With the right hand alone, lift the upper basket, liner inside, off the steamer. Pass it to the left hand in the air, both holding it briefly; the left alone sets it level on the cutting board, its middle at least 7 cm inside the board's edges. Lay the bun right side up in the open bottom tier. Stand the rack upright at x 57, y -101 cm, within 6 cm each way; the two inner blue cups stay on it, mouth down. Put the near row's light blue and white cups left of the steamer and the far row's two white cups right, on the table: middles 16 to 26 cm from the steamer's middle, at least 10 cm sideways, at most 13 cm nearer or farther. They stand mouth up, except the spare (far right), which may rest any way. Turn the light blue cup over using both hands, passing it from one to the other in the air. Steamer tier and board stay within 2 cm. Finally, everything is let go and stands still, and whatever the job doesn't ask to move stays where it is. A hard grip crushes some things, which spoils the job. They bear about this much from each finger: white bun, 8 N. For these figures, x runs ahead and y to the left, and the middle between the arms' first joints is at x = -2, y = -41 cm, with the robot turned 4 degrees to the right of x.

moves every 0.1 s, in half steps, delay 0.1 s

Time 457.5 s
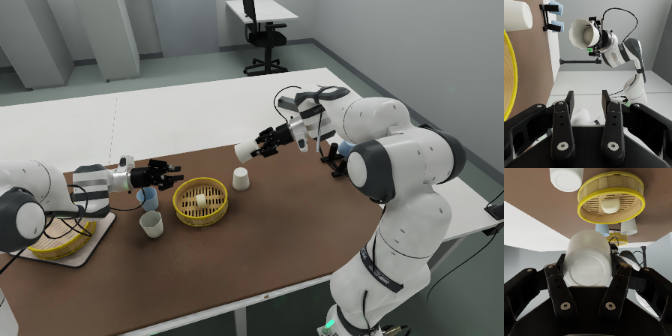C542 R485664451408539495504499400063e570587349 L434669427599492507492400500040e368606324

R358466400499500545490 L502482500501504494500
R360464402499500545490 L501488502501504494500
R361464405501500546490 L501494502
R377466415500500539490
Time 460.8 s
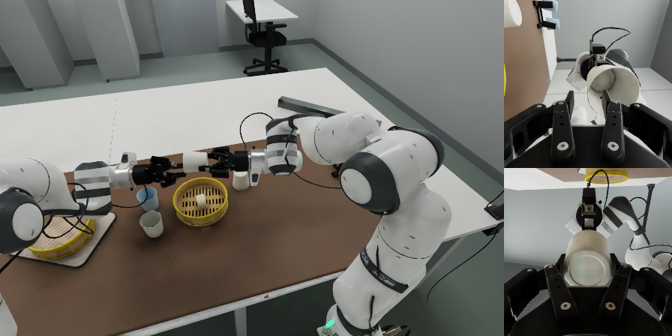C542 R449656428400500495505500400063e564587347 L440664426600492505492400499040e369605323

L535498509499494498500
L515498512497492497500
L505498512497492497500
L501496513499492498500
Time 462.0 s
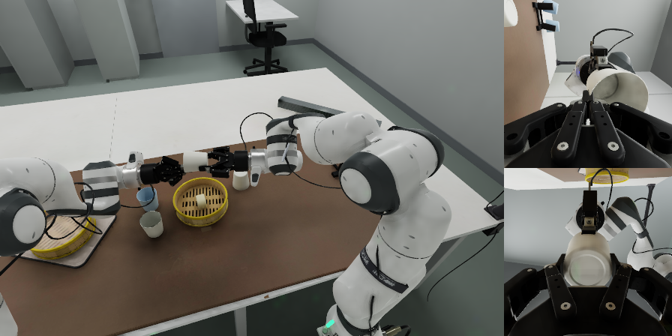C542 R449656428400500495505500400063e564587347 L444664427599492508491400500003e371604322

R500502500500498500522 L504502499
R502502500500498500522 L504502499
R518502501500498500522 L504502499
R535500501500498498517
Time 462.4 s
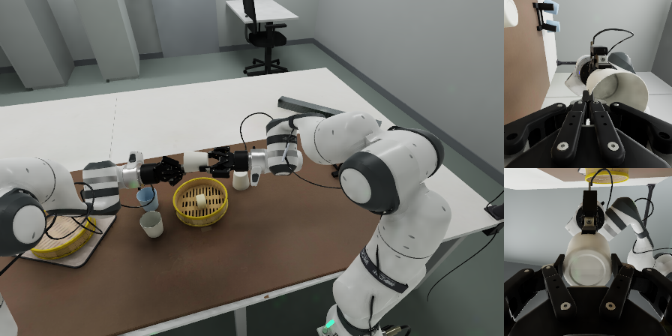C542 R449656428400499495505500400079e564587348 L445664427599492508492400500003e372604322

R575502507501498496505 L504504501500500508497
R610506507500498494500 L506508501500500516497
R644514525503496480486 L524516502499500535497
R665518540505494466486 L540524496497504553497
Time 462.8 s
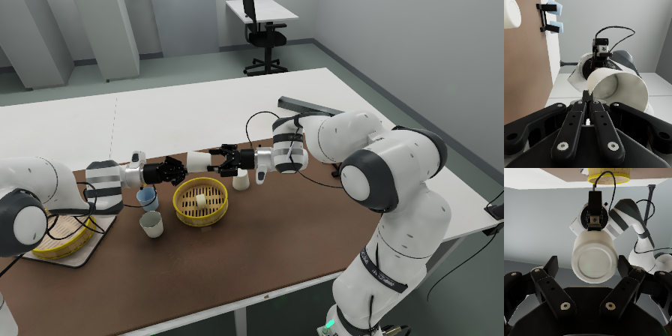C542 R463659434400503495505502400078e567587348 L448667428600501509501400500003e375602319

R672516554505494456486 L553528495494504564497
R667512563504494452500 L557526496494504571497
R662512570505494450500 L555526502494504573497
R658518576505492448500 L554530506494504573497
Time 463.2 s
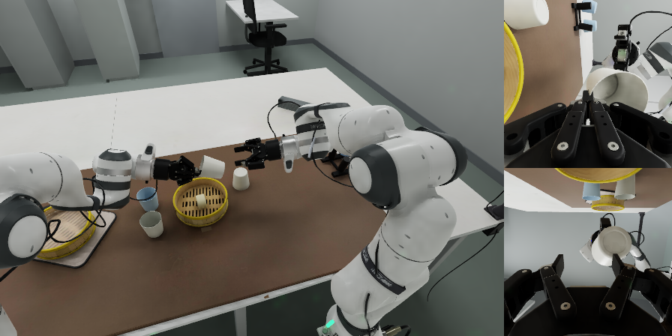C542 R485662444403523493508505400070e571587347 L458671426594532507532405502003e381598315

R657524579506492446500 L552534513494502573497
R656530583503492447500 L551538517494502571497
R657534590503494447500 L552540522494502571497
R658540594503494447500 L552540524494502571497
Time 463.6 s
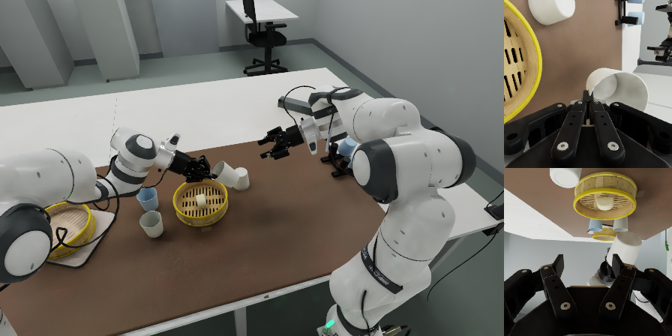C542 R508664456412547493512508401070e573587351 L467675424576565505565424503003e388597311

R659540596501494447500 L553542528494500571497
R661538597501494447500 L555548535494500571497
R663536597502494445500 L556552541495498569497
R665534598502494445500 L553556542495500569497
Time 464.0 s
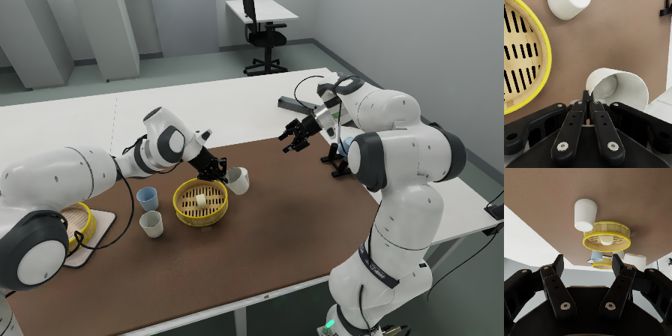C542 R533670471430571493518509402070e574591361 L478679423544590503590456504003e398601314

R667532598504494445500 L544554544494498564497
R669532599504496445500 L534550546495498559497
R671530599504498445500 L521544549496496547497
R673528598504498445500 L507538547497496536497
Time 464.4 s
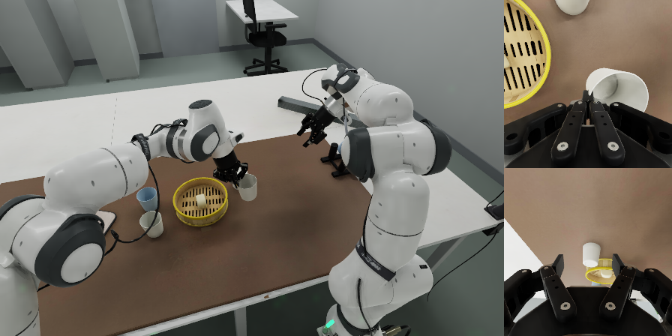C542 R555675485450586495524508403070e575597371 L487683423520598500598480503003e408609321

R673526598504498445500 L492530546498494524497
R675526598504498445500 L481524543500494516497
R675524598504498445500 L474520539501494513497
R675524598504498445500 L469518531501494513497
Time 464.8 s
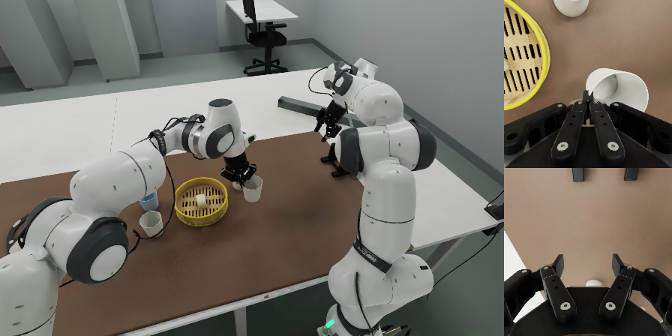C542 R578680499473596498527505404070e575605382 L488684425516599500599484503003e412614324

R648538581505498450500 L470516527499494512497
R622552564504496452500 L473518524499494512497
R585554540504496462500 L481514524500496508497
R558548525505498470500 L492508523
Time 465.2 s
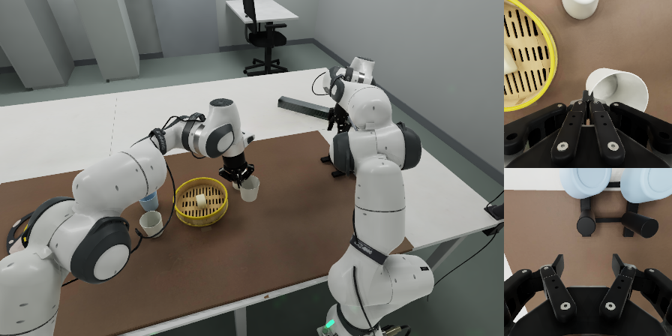C542 R591689507492600499530501405070e575613390 L485687427511599500599489505003e413616326

R540522512505498479500 L498500516
R534502503504500484500 L498494508
R532490496503502488500 L498492501
R534488494502502490500 L499492498
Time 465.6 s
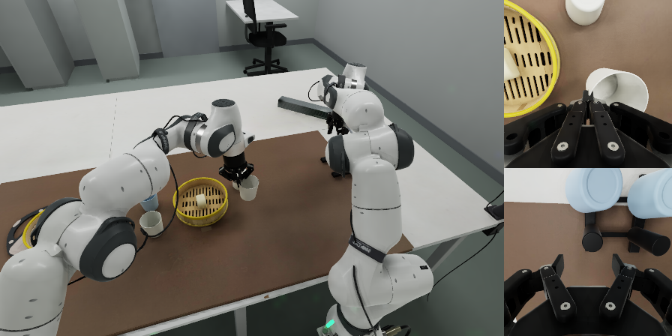C542 R592692509496600500531501405070e574615392 L485687429510599500599490505003e413618327

R534488494502502490500 L499496496
R533488494502502490500 L500498494
R525488492501502494500 L500498494
R513490491 L500498494
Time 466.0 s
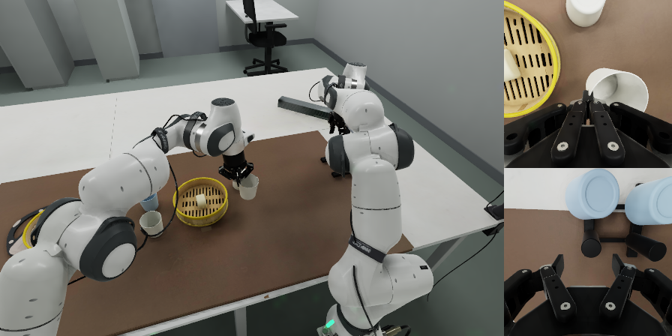C542 R595691509500600501531501405070e574615392 L485687429510599500599490505003e413618327

R504492491 L500498494
R500496494 L500498494
R499500496 L498500493
L497500495
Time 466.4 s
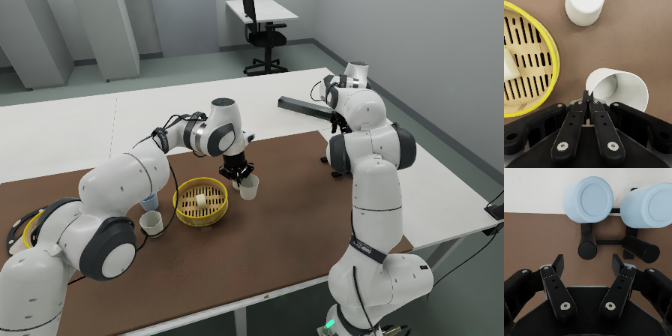C542 R597690508500600501531501405070e574613391 L485686429511599500599489505003e413618327

R496502501 L495500495
R495502503 L495500495
R495500503 L497500495
L497500497
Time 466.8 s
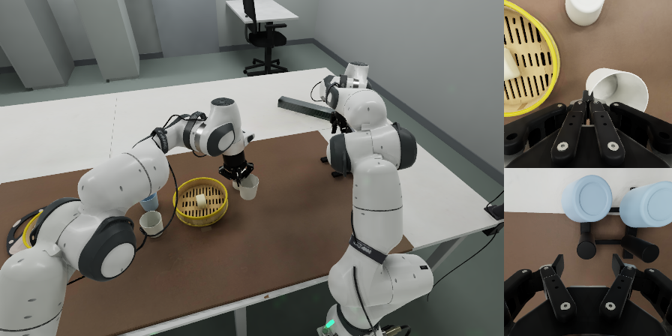C542 R596690508500600501531501405070e574613390 L485686428511599500599489505003e413618327

hold
hold
hold
hold
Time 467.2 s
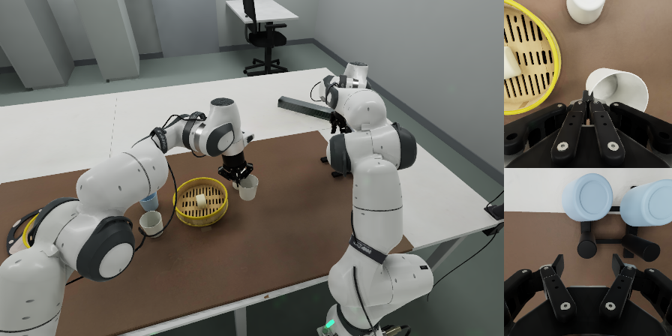C542 R596691508500600501530501405070e574613390 L484686428510599500599490505003e413617327

L503502503
L503500503
L503500503
L503500503
L503500503
R501516502 L501524502503500495497
R501534502 L500550500506500491497
R501560502 L497584497504500491497
R500584500 L493606488502502492497
